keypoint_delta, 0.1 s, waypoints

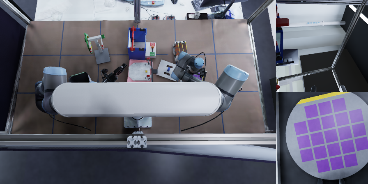R 448 1497 484, 0 100 0, -32 0 -95, 31. L -118 1262 493, 72 -29 64, -14 -95 -27, 42. Camera 1607, -1 98 21, 100 1 0

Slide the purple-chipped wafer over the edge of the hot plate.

R500500500499500496502500504 L499501500500495498501503501
